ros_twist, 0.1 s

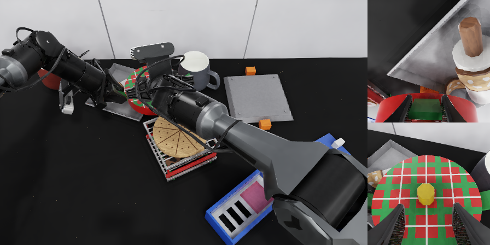R 462 32 131, 74 22 -64, 28 -96 0, 43. L 472 132 70, 15 -55 -82, 96 28 0, 26. Camera 16 -37 628, 56 0 -83, 1 -100 0

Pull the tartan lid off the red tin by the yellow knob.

right_twist: {linear: {x: 0.076, y: 0.042, z: -0.069}, angular: {x: -0.04, y: -0.01, z: -0.02}}
right_gripper: {position: 0.044}
left_twist: {linear: {x: 0.000, y: 0.000, z: 0.000}, angular: {x: 0.00, y: 0.00, z: 0.00}}
left_gripper: {position: 0.000}
